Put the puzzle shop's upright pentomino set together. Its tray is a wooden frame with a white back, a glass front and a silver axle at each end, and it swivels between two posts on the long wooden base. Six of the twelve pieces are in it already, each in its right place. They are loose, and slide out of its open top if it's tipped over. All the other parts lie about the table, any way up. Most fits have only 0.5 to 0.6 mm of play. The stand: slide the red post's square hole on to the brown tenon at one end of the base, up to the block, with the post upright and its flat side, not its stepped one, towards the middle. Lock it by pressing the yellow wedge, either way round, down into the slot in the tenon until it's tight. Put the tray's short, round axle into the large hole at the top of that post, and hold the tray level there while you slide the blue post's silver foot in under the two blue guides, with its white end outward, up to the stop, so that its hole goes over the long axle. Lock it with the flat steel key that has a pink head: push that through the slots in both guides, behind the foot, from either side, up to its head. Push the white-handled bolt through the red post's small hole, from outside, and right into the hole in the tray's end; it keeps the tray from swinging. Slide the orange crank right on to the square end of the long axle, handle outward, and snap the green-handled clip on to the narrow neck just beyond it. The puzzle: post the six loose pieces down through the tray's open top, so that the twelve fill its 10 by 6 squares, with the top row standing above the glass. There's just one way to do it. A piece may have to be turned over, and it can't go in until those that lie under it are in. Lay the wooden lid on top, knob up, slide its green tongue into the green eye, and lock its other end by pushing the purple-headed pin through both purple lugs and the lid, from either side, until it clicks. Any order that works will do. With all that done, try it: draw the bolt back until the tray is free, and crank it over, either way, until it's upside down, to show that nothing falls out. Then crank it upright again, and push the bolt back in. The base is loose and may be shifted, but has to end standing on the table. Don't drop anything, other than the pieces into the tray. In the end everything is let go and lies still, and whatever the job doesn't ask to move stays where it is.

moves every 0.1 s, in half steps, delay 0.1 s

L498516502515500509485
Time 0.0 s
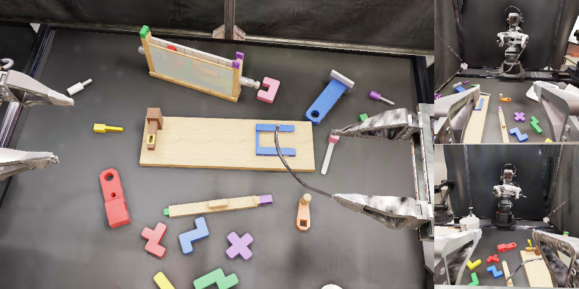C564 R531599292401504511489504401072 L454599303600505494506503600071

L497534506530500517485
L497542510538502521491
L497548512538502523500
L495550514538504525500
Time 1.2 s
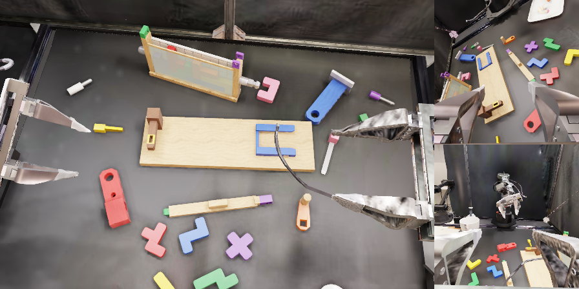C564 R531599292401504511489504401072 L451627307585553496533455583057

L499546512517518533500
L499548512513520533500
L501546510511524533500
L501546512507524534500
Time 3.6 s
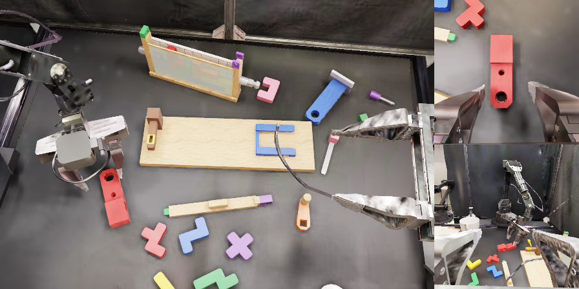C564 R531599292401504511489504401072 L446667310515587453594502534057

L510490495
L510490497
L508492497
L504494498
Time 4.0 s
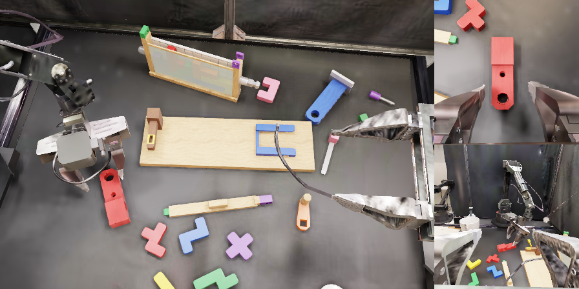C564 R531599292401504511489504401072 L447667309515587452594502533057

L504494500
L502496502
hold
hold
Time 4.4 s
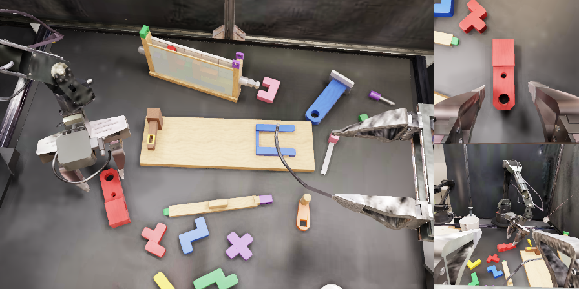C564 R531599292401504511489504401072 L447666309515586452595501533057

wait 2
L505510494
L509520489
L509524487
L503520492
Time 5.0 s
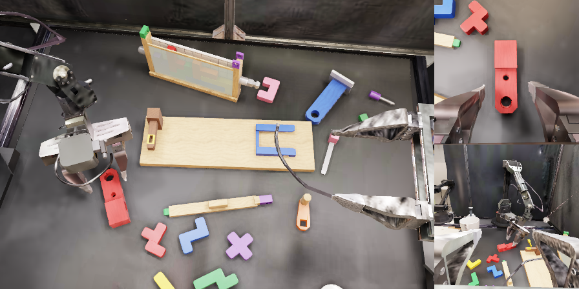C564 R531599292401504511489504401072 L449668308516586453595500532057

L501520494
L501518492
L501520490
L499520490
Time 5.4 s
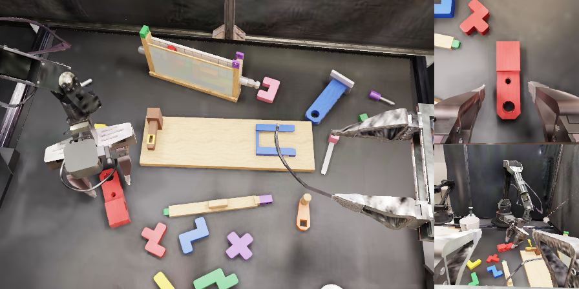C564 R531599292401504511489504401072 L450670307517586453595500533057

L497522490
L495520490
L493514493
L490512495
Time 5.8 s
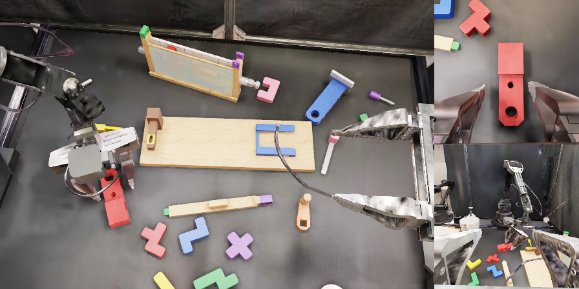C564 R531599292401504511489504401072 L451672306517586453595499532057

L490510497
L490508497
L490508497
L490506497
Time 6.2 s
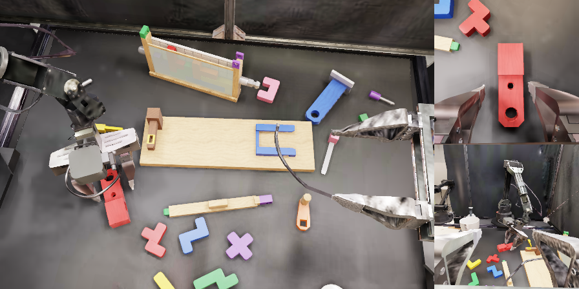C564 R531599292401504511489504401072 L451672306517586453595499532057

L492506499
L494504499
hold
hold
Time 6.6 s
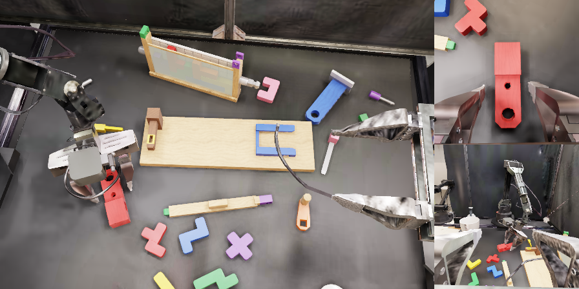C564 R531599292401504511489504401072 L450673306516586452595500532057

hold
L500500500500498500460
L500500500500498500460
L500500500500498500460
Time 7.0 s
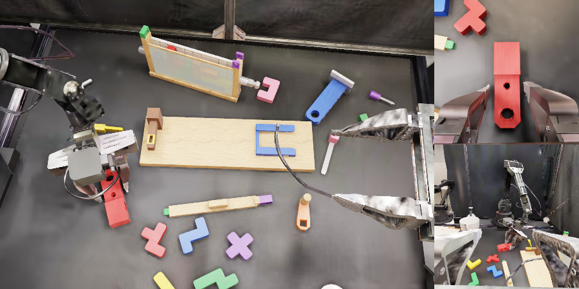C564 R531599292401504511489504401072 L450673306516586452595501533033

L500500500500500500468
L502498502500500500468
L502500502500500500468
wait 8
L500474500
L500450500
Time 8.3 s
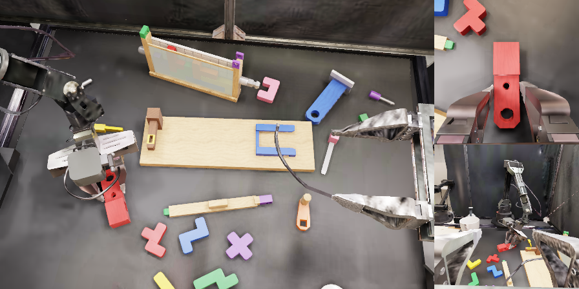C564 R531599292401504511489504401072 L450673305515586452595501533033

L506428501
L510420505503500494490
L510444505503500494490
L510468503501500494490
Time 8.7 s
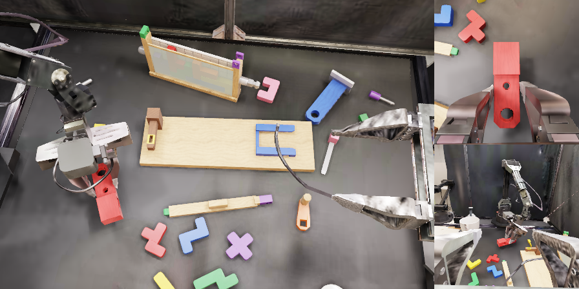C564 R531599292401504511489504401072 L448663305514587452595503533033

L512484503
L512488503
L512488503
L512488505501498494490
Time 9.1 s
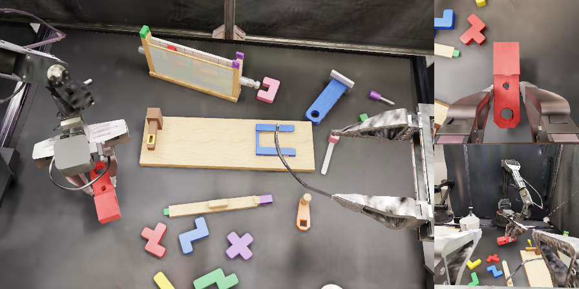C564 R531599292401504511489504401072 L448662305514586452595503532033

L510492503
L506494501
L504496502
hold
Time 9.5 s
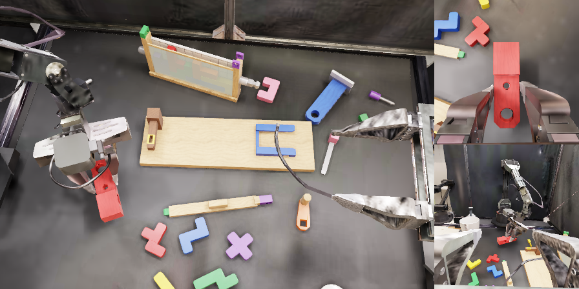C564 R531599292401504511489504401072 L450661306516586452595501533033

hold
hold
hold
R485516511503502488460 L499490470492490503490
R472532523508506475460 L499480442484478505490
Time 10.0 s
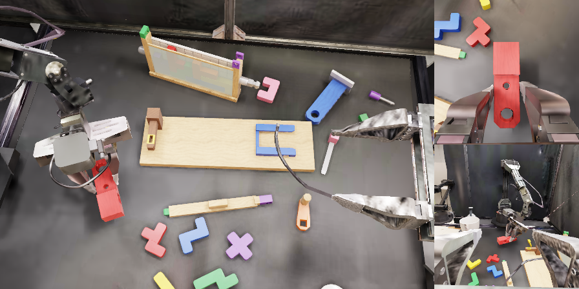C564 R531600292401505511490504401066 L450660305517586452594500534033

R470528525508506475460 L492484436485478507490
R462530527508506473460 L490484435481476508490
R455538534507508467473 L488484431477472512490
R462526527504506476490 L488492449483480510490
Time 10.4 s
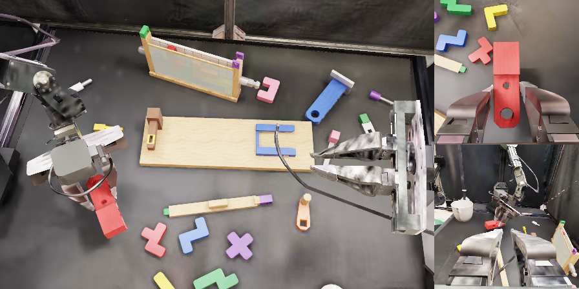C564 R526608296403521514488511401006 L451656296523581447588507547033

R462526527502506476500 L489498463483480512490
R455532532504504472500 L492500473481474514490
R460526528504504476500 L492500481485476513490
R459528532502502476500 L492500483485476511490
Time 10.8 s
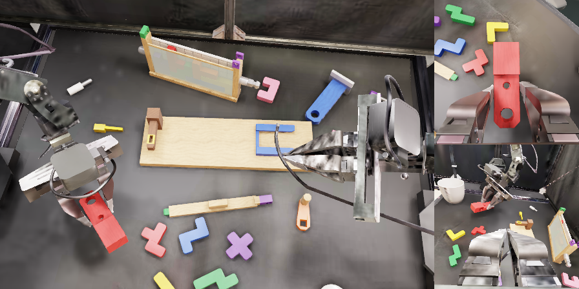C564 R519617302411541518488516402000 L452653289527576442578518560033

R453532534502500474500 L490504483483476514490
R455530532502500476500 L491506485485478513490
R453532534498500478500 L493506489485478513490
R449534537496498476500 L493504489485476513490
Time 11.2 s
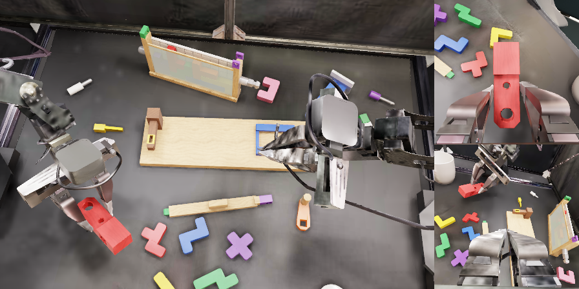C564 R513624306418554519491520402000 L452653288531573439569526567033

R447538537496498476500 L493504489485476515490
R447538537494496478500 L491506491483476516490
R445538537494494478500 L491506491483476516490
R443538537494494480500 L493506493483476516490
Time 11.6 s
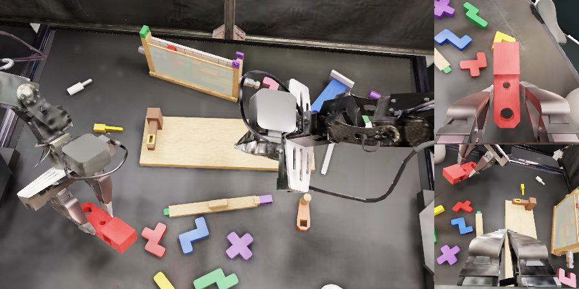C564 R505634313428567516497520402000 L453652286535570438556537574033

R460516526497496488500 L491506493489484511490
R460514524495494492500 L490508495489484511490
R452520528495492490500 L492508497487482513490
R443530537493490489500 L492508497485478515490
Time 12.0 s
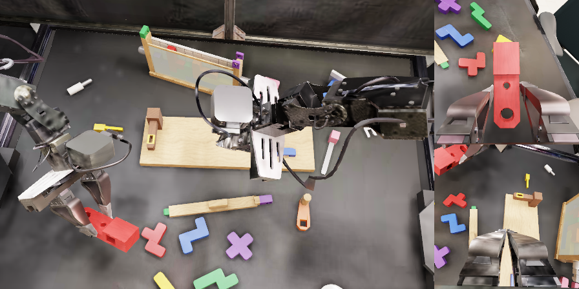C564 R498642318435575511503517401000 L453651285539567437545546576033

R460514528495494492500 L492508499491484511490
R458512526494492497500 L494508499489484511490
R452518528494488497500 L494508499487480513490
R443528533492486495500 L492510499483478516490
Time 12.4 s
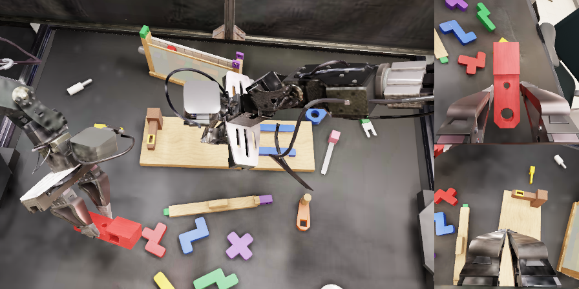C564 R490652323442581503512512401000 L454651285543564437532555577033

R460508526494492499500 L492510501489484511490
R458508526492490501500 L492510499489484511490
R446510529492484503500 L490512499487482515490
R441522535490482503500 L492510501483478516490
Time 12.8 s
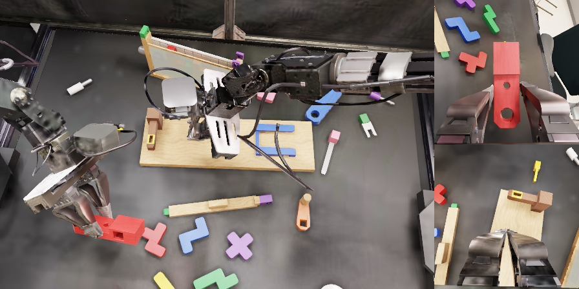C564 R483659328445584494520506402000 L455651285546562437521562576033

R458504528494488505500 L492510501489484511490
R464512521494490505500 L492510501489482513490
R461522517492488503500 L494508501485480515490
R461532517492486503500 L492510499483480516490
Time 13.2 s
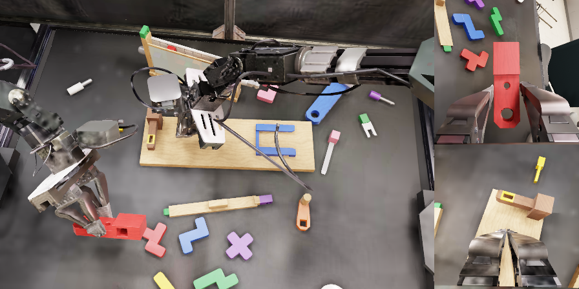C564 R478668333448584486527501404000 L455651285550560438508569572033

R473508512494492505500 L494510499479474518490
R485488507498496504500 L494512503478470520490
R492486503 L496510502474466522490
R496488498 L496510504474466522490
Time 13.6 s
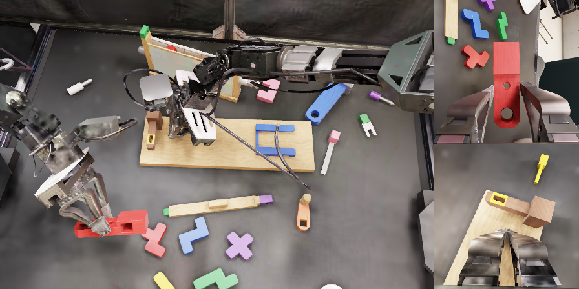C564 R475671335447583482530498405000 L456650285554557439492576564033

R496486500 L496512504474466522490
R496486500 L496512504474468522490
R498488498 L496512504474468522490
R498486498 L494512503472468523490
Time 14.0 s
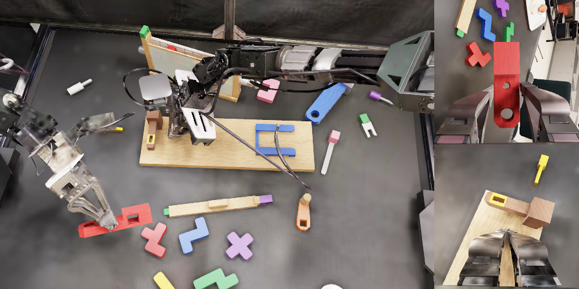C564 R474671335447583482530498405000 L458650287562553442469584544033

R498486498 L496512504472468523490
R498488496 L494514505472468523490
R498486500 L494514503472470521490
R498488500 L494514503472470521490
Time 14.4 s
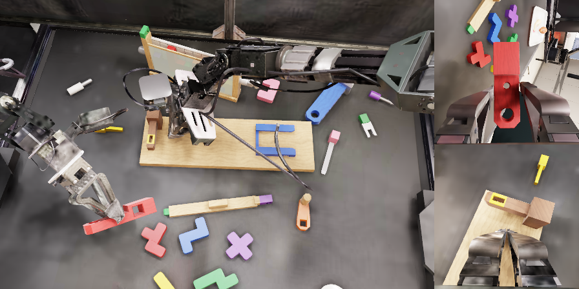C564 R474671335447583482530498405000 L460649289568550447453586521033

R498488498 L494514503472470523490
R498486498 L494516503472470523490
R498486498 L494514503472472521490
R498488498 L494514503470472521490
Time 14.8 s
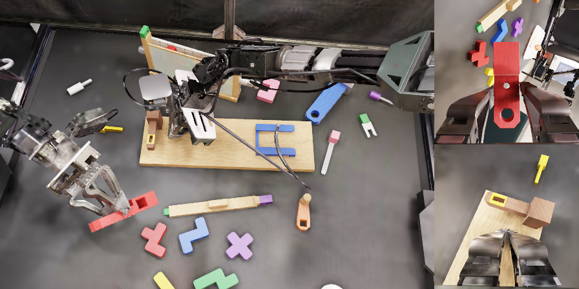C564 R474671335447583482530498405000 L461649290572549451443582498033

R500488498 L494514505470470521490
R498486496 L494516505470470521490
R498488498 L495516506470470519490
R498486498 L495516508470470519490
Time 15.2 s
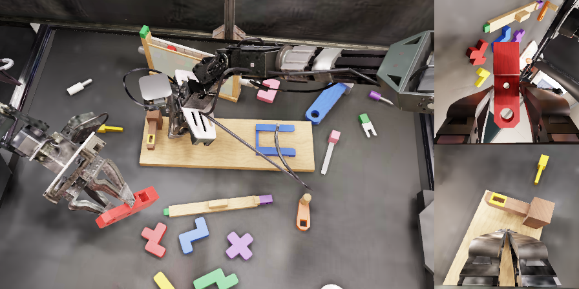C564 R474671335447583482530498405000 L463649292577547456439574471033

R498486500 L493516509470470519490
R498488498 L495518508470472519490
R498486498 L495516510470472519490
R498488496 L495518512470470519490
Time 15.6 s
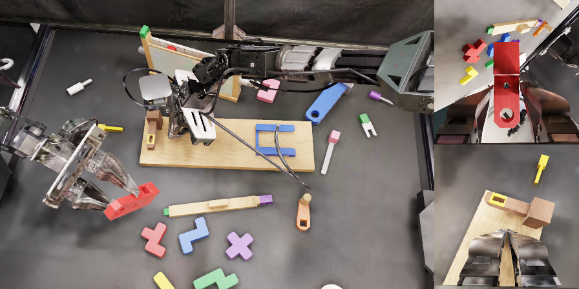C564 R474671335447583482530498405000 L465648295582545464442559444033

R496486498 L493518515469470517490
R498486498 L495518516469470515490
R496486498 L496518520469470515490
R498486498 L494520523469470517490
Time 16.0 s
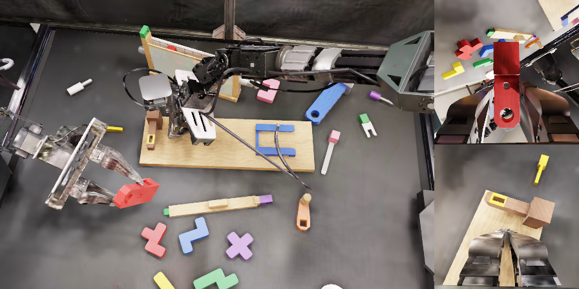C564 R474671335447583482530498405000 L466648299585544471451545426033

R498488496 L495520531469468515490
R498486498 L495518539469466513490
R498486498 L496518549471464513490
R498486500 L497520554471462513490
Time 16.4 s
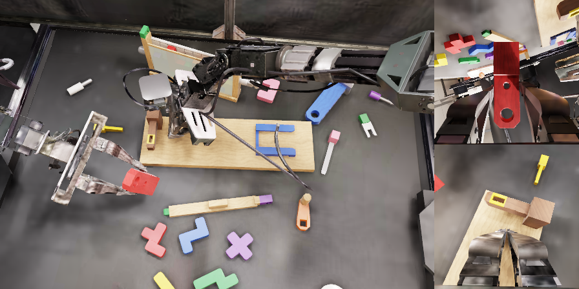C564 R474671335447583482530498405000 L468648305588543481468525409033

R498488496 L497520554473464510490
R496488498 L498518550477468508490
R498486498 L500514542482474506490
R496486498 L499520530487482507490
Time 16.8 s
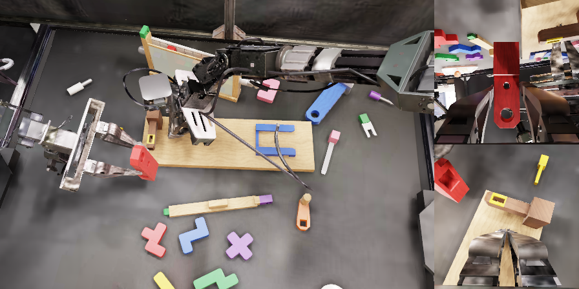C564 R474671335447583482530498405000 L468649314589544492486511402033

R498488498 L500524522489488507490
R498488498 L497526516491490507490
R498488498 L499524514491492507490
R498486498 L499522512491492507490
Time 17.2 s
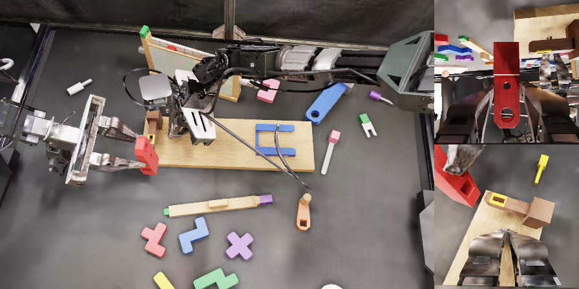C564 R474671335447583482530498405000 L469651317588546495492506401033

R498486498 L499522514493492507490
R498486498 L497522512493492507490
R498488498 L497520508495494506490
R498488498 L496514504496496504490
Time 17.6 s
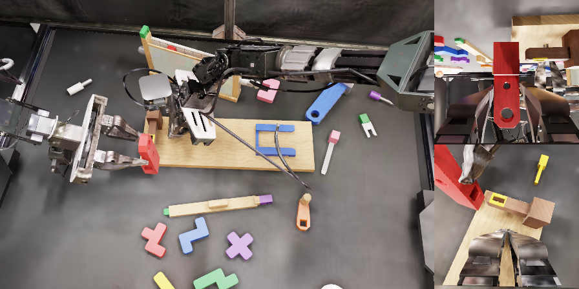C564 R474671335447583482530498405000 L469653319588548497496502400033

R498486498 L496512502
R498486498 L496510498
R498488500 L496510498
R498488498 L496512498
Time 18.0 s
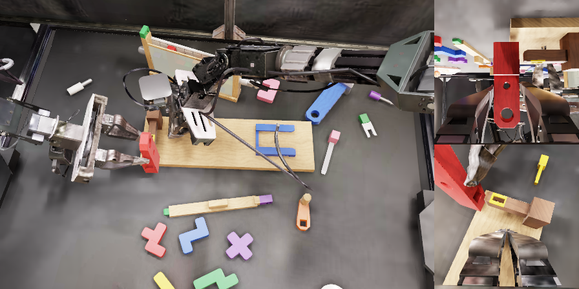C564 R474671335447583482530498405000 L469654319587549498497501400033

R498486498 L496508498
R498488498 L496506498
R498486498 L496504500
R498486498
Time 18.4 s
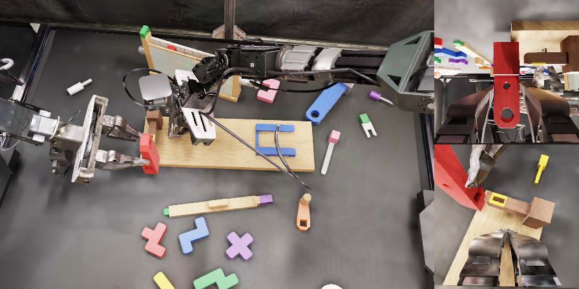C564 R474671335447583482530498405000 L469654319587549498497501400033

R498486498 L496502500
R498488498
R498488496
R498486498 L498504498
R498486498
R498486498
R498486500
R498486496
R498492496
R498498498
R496502498
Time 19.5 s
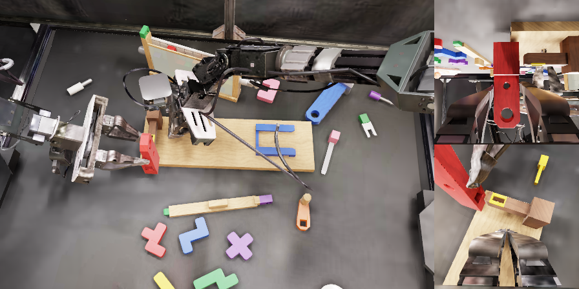C564 R474671335447583482530499405000 L469655319587549498497501400033

R498508498
R500500500500500500500
R500500500
R500498500
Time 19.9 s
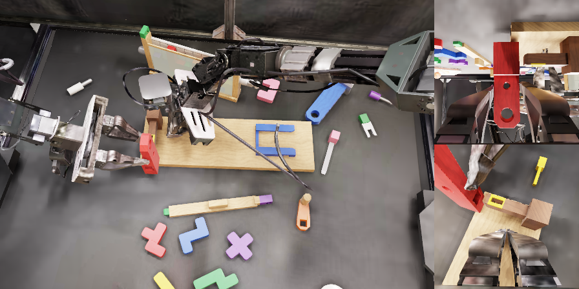C564 R474671335446582482530499405000 L469655319587549498497501400033

R502496500
R504496498
R504494498
R506494497
R506492497
R504490498
R506488495
R504486496
R506486497
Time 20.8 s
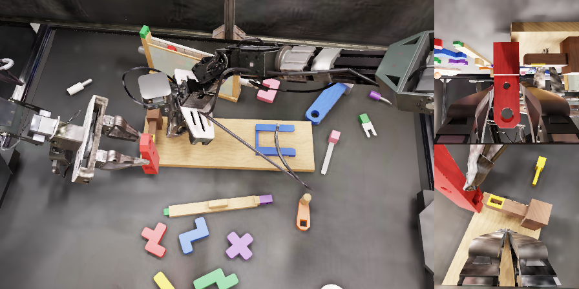C564 R474671335446582482529499404000 L469655319587549498497501400033

R504482498
R504482498
R504488498 L498504502
R502488498 L497508506
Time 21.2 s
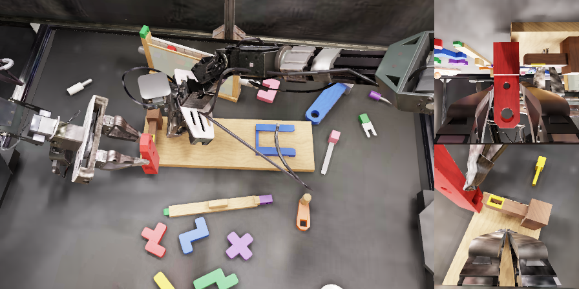C564 R474671335446583482529499404000 L469655319587549498497501400033

R502490500 L495510508
R502490496 L497508506
R502490496 L496506502
R502490496
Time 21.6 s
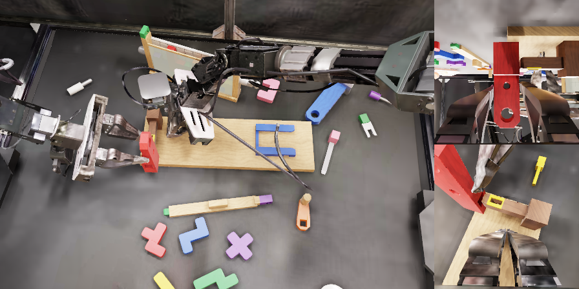C564 R474671335446583482529499404000 L469656321587549498498500400033

R504490496
R504492498
R504490498
R504490496
R504490496
R504490496
R504490498
R502490496
R502490496
R504490496
R504490498
R504490498
R504492498
R504490496
R504490496
R504492498
R504490496
R504490498
R504490496
R504490496 L502500504
R504490496 L501500508502500500490
R504492496 L501500512
R504490498 L499502512
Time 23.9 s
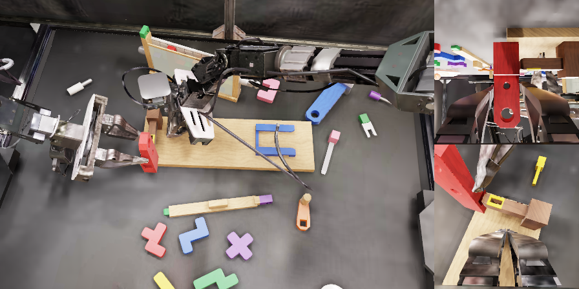C564 R474671335446583482529499404000 L468656321587549497496501400033

R504490496 L499500516
R504490496 L502500518
R504490496 L503500516
R504492498 L503500514
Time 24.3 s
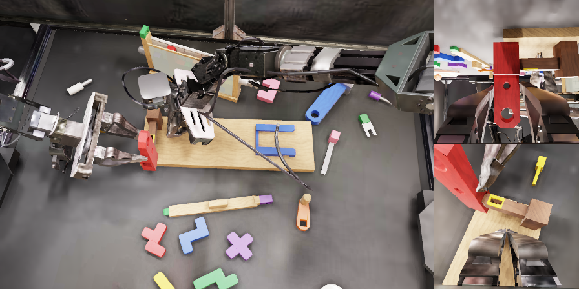C564 R474671335446583482529499404000 L468656321587549497495502400033

R504492496 L503500514
R504490496 L503500512
R504490496 L505498514500494500490
R504490498 L505498512
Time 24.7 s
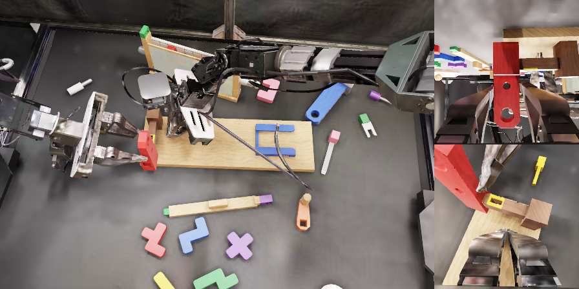C564 R474671335446583482529499404000 L468656322587549497495502400033

R504490496 L503500510
R504490498 L503500508
R504490496 L501500508
R504490496 L501500506
